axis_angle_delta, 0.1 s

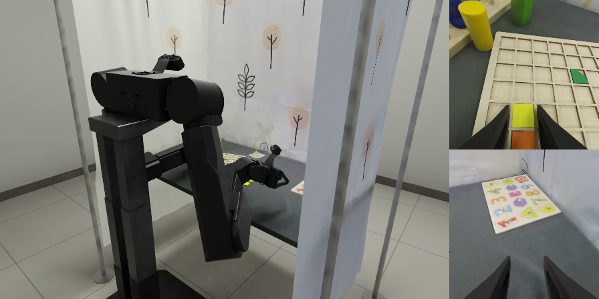R 332 -300 114, 82 -34 -45, -39 -92 0, 37. L 470 217 20, 78 19 -60, 32 -94 13, 31. Camera -559 -776 589, 72 60 -34, 64 -77 0

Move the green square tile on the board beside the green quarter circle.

right position: 0.0 0.0 0.0; rotation: -0.72 -0.33 0.61 0.1; gripper: 3.8
left position: 0.5 0.2 0.6; rotation: 0.31 -0.94 0.14 2.1; gripper: 3.0
